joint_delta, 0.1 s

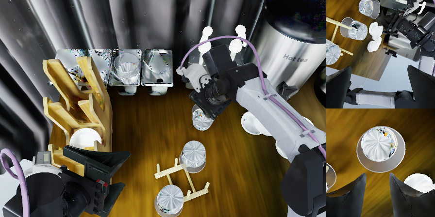R joints 17 116 103 -55 -5 -26, 433 -148 129, 34 19 -92, 68 -73 10, 35. L joints -30 44 57 -43 0 -91, 212 111 300, 75 -43 -50, 44 -24 86, 87. Camera 50 36 812, 51 -5 -86, -9 -100 0

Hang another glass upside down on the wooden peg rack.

R543525529507547591499 L500500500500500500501
